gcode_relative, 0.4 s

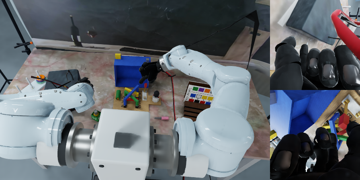R 510 -70 142, 8 2 -100, -2 -100 -2, 25, tips -30 -122 202, -5 -158 189, -7 -127 124, 12 -123 117, 18 -112 91. L 370 255 149, 0 34 -94, 100 0 0, 22, tips -6 131 209, 9 151 197, 4 121 123, 13 120 110, 28 119 94. Camera -191 -32 915, 64 2 -77, 7 -100 3

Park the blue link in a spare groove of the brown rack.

T1 G91 G1 X-26.5 Y61.6 Z-22.1 A1.7 B15.6 C-25.7 S28.3
T2 G91 G1 X0.0 Y0.0 Z0.0 A0.0 B0.0 C0.0 S24.3
